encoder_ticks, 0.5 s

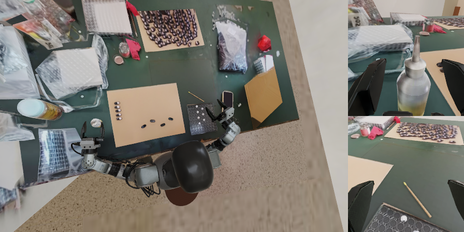R joints -9 -20 -59 -36 6 54 79, 244 -275 153, 89 37 -26, 38 -93 -4, 82. L joints -4 17 61 -5 -17 12 -68, 238 330 92, 98 -21 -1, -21 -98 0, 62. Camera 176 168 847, 5 -29 -95, -17 -95 28
1940,1815,1380,1638,2114,2668,2943,82,1998,2238,2737,1991,1849,2190,1276,62

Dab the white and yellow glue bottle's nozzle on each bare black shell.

1940,1815,1380,1638,2114,2668,2943,82,1995,2234,2732,1995,1856,2189,1278,62
